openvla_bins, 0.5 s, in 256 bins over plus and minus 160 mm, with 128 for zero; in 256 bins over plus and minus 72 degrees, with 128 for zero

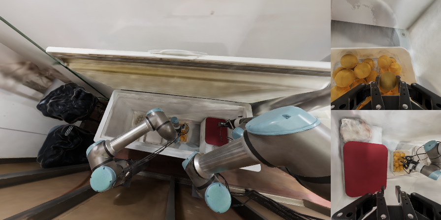R 477 133 900, -24 19 95, -96 -21 -19, 31. L 188 301 1304, 30 65 70, -29 76 -58, 43. Camera 1448, -8 -37 -92

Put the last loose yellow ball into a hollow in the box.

128 128 128 128 128 128 89 129 135 146 128 128 128 9
